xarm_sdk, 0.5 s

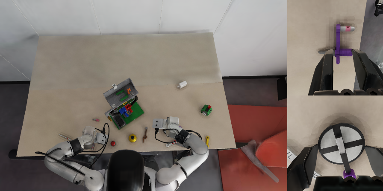R 269 -183 27, 2 -6 -100, 99 -10 3, 63. L 170 243 53, -14 21 -97, -99 3 15, 24. Camera 26 -43 1092, 38 1 -92, 4 -100 1
right.set_servo_cartesian([269.3, -182.7, 27.3, 178.5, 3.4, 84.1])
right.set_gripper_position(668)
left.set_servo_cartesian([170.1, 243.3, 52.6, 171.3, 11.6, -93.8])
left.set_gripper_position(254)

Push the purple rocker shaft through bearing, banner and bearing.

right.set_servo_cartesian([290.5, -171.2, 59.1, 165.8, 7.2, 94.9])
right.set_gripper_position(239)
left.set_servo_cartesian([170.2, 243.2, 52.6, 171.3, 11.6, -93.8])
left.set_gripper_position(260)
